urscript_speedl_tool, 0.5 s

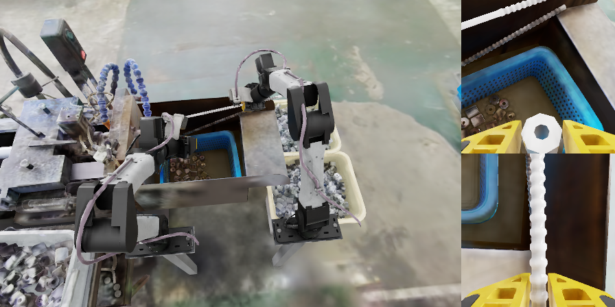R 35 836 679, -49 84 21, -16 -33 93, 10. L -156 792 492, 48 64 61, 88 -29 -38, 28. Camera 922, -2 87 49, 100 2 0

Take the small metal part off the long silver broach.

speedl(in_tool([0.043, -0.003, 0.034, -0.09, -0.03, -0.06]), a=5) # right
rq_move(255) # right
speedl(in_tool([0.005, 0.000, -0.003, -0.14, -0.06, 0.62]), a=5) # left
rq_move(185) # left
